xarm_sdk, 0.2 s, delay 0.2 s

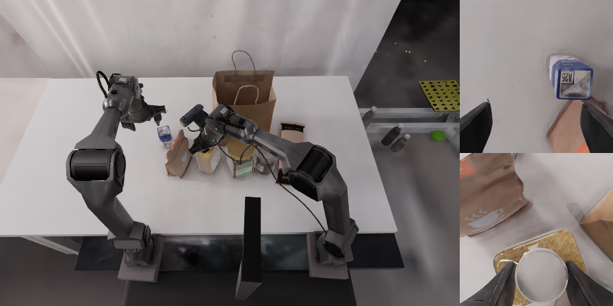R 300 94 147, 26 24 -94, 71 -71 1, 39. L 364 300 170, 18 5 -98, 28 -96 0, 71. Camera -183 14 900, 51 0 -86, 0 -100 0
right.set_servo_cartesian([300.1, 94.3, 147.0, 179.2, -20.6, 45.4])
right.set_gripper_position(319)
left.set_servo_cartesian([364.5, 299.6, 169.7, -179.9, -10.9, 16.0])
left.set_gripper_position(574)

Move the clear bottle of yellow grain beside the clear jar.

right.set_servo_cartesian([305.2, 99.4, 146.0, 180.0, -22.2, 45.1])
right.set_gripper_position(509)
left.set_servo_cartesian([364.4, 299.5, 170.0, -180.0, -10.9, 15.9])
left.set_gripper_position(585)
